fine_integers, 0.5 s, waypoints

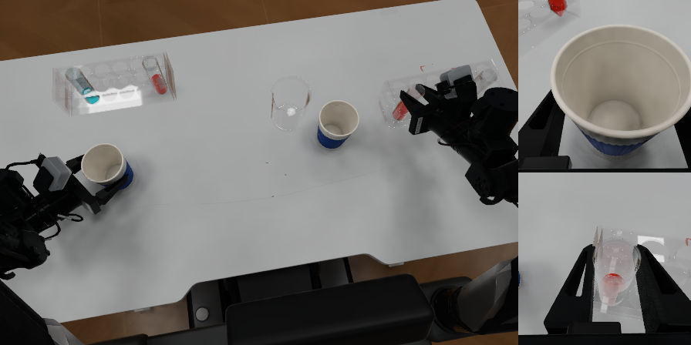R 399 -316 107, 89 23 -39, 25 -97 0, 29. L 363 282 60, 57 -78 -25, -81 -59 -1, 71. Camera 84 38 720, 32 -5 -95, -17 -99 0
39876,-31644,10692,-24944,-3113,-16464,2907,36321,28217,5963,18960,-9708,14695,7086

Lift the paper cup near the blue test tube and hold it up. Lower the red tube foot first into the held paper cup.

39858,-31662,16718,-24937,-3115,-16475,2646,36256,28192,12462,19008,-9661,14620,6914
